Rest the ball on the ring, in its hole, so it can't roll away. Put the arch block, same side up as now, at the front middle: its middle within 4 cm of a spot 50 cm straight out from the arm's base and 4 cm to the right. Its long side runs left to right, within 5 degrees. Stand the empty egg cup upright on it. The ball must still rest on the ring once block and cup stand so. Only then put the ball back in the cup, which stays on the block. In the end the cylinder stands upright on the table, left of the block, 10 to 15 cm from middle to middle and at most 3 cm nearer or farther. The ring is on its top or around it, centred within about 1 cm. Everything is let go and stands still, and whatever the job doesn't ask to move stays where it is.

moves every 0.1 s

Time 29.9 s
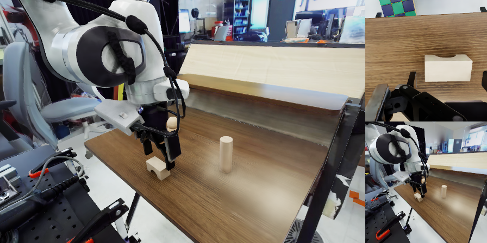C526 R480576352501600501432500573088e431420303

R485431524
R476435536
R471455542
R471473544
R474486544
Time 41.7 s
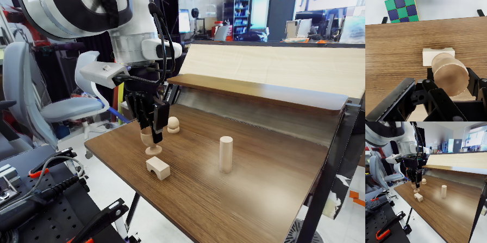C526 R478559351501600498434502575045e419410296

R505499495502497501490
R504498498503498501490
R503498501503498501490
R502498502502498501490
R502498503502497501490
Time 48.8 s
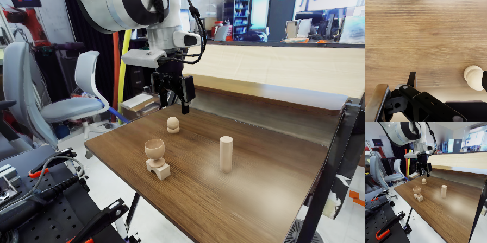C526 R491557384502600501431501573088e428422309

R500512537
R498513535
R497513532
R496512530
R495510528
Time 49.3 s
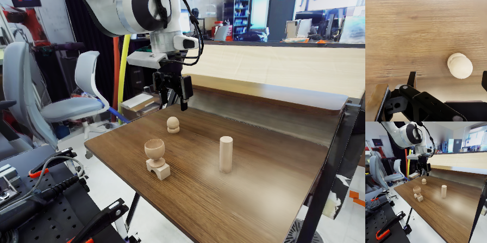C526 R489560396501600501431500573088e430428315

R496509523
R496509518
R497508514
R497508511
R497508510
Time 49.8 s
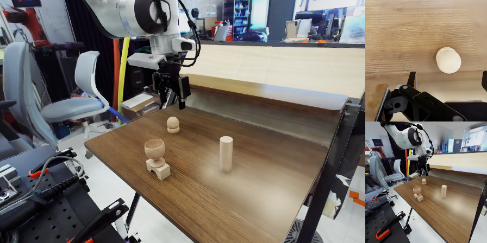C526 R488561403501600502431499573088e430432319

R496508509
R495507509
R496507507
R497505504
R499505502
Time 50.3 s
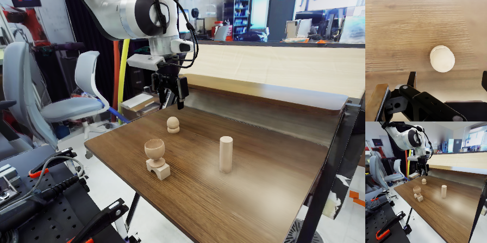C526 R487562405500600502431499573088e430434320

R500504500
R500504500
R499504500
R499504500
R499503501
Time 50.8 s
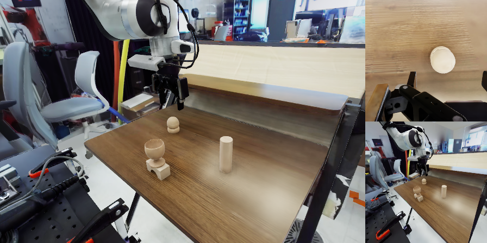C526 R487563405500600500432500573088e430434321

hold
hold
hold
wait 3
R500508498
R500516498
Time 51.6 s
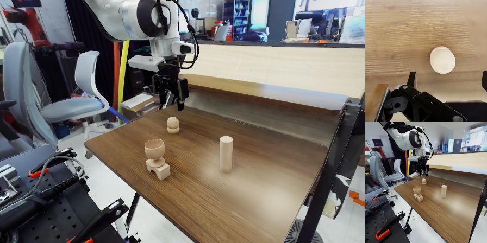C526 R487564405499600500432500573088e431435321

R499519499
R500520501
R501518503
R503515505
R503512505
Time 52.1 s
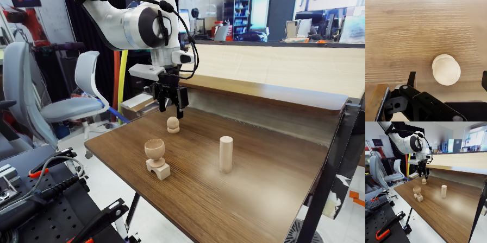C526 R486570404498600498432501573088e432438323

R503511505
R503510505
R503509505
R503509505
R503508505
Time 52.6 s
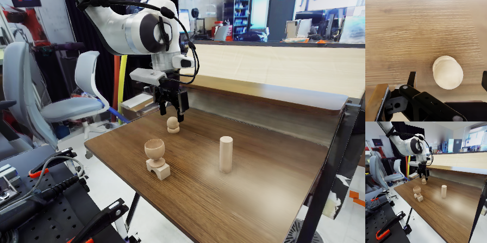C526 R486573404498600498432501573088e432440324

R503506505
R503504505
R503503505
R502502505
R502502503
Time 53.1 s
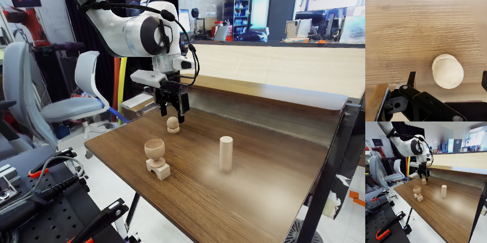C526 R486574405499600499432500573088e433441324

R501502502
hold
hold
hold
hold
hold
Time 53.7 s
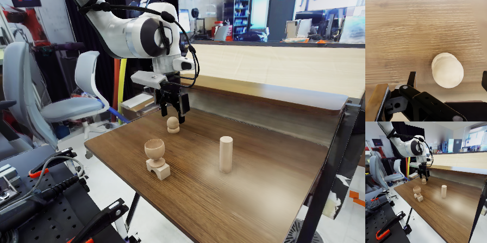C526 R487575405500600500432500573088e433442324

R499499499500500500460
R499499499500500500460
R499499499500500500460
R499499499500500500460
R499499499500500500460
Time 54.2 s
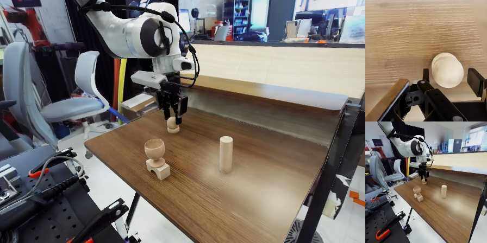C526 R487575405500600500432500573051e433442324

R499499499500500500460
R499499499500500500460
R499499499500500500462
R499499499500500500462
R499499499500500500462
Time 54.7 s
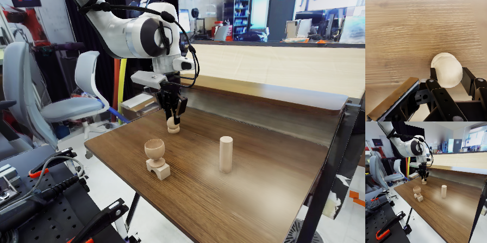C526 R487575405500600500432500573038e433441324

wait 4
R499490499
R499480499
R497470485
R494463471
R492462458
R491464451
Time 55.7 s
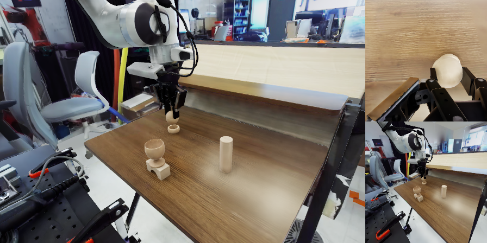C526 R487566400501600500433501574038e430433320

R490468452
R487471453
R486472454501498502490
R485473457501497502490
R486473457502497502490
